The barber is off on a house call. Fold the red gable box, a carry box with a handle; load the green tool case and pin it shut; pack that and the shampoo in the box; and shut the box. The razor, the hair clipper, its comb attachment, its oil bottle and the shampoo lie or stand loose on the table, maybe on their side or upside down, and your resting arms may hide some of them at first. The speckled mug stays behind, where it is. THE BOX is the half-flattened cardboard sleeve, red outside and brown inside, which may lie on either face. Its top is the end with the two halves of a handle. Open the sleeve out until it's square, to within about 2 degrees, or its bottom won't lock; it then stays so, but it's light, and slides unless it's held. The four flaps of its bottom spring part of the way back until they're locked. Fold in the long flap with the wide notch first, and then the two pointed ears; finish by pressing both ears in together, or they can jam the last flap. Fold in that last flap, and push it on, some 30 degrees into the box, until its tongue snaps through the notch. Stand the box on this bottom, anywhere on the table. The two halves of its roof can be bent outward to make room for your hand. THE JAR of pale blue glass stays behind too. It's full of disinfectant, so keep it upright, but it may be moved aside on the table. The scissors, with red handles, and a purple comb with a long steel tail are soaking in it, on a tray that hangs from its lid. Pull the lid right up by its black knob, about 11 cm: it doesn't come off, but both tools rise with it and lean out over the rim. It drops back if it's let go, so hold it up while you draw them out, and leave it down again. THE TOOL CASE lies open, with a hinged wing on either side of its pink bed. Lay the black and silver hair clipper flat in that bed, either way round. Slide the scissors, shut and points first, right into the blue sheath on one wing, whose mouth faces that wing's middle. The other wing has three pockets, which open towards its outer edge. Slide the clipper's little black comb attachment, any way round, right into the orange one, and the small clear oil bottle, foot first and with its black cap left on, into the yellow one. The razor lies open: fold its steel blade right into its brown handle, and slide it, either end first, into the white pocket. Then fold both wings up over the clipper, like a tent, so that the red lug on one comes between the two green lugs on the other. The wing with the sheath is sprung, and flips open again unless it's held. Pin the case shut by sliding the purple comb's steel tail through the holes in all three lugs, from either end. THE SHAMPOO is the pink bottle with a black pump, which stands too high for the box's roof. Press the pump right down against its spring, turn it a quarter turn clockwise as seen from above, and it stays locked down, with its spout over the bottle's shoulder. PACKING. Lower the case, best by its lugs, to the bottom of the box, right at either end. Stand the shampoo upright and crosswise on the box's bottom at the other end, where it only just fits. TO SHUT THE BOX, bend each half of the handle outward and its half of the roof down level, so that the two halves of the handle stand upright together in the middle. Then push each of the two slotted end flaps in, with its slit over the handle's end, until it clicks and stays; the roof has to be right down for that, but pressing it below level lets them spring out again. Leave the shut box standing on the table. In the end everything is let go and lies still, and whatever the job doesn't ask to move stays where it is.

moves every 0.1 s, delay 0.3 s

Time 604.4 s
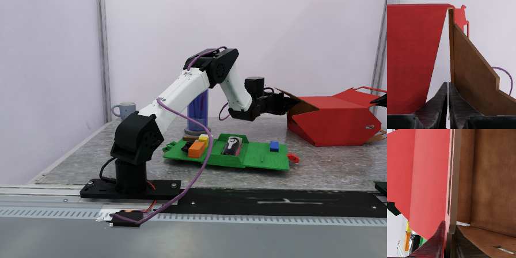C515 R642537481435523573538592505003 L595544513581496558498400496000

R498500501 L493523504495500504500
R498500501 L494522503495500504500
R498500501 L495522502495499504500
R498500501 L495522502495499504500
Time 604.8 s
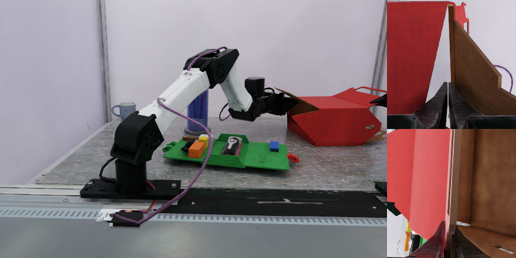C515 R642537481435523573538592505003 L595544512582495557497400496000

R498500501 L487513504495501504500
R498500501 L478503507495503505500
R498500501 L472504508495505505500
R498500501 L465504513495503505500
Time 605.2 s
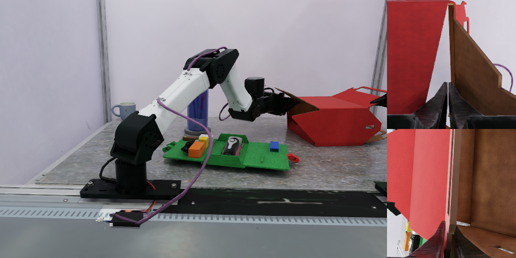C515 R642537481435523573538592505003 L595544512582495557497400496000

R498500501 L462503516495502505500
R498500501 L463503518495502505500
R498500501 L468504520495503506500
R498500501 L473504522496504506500
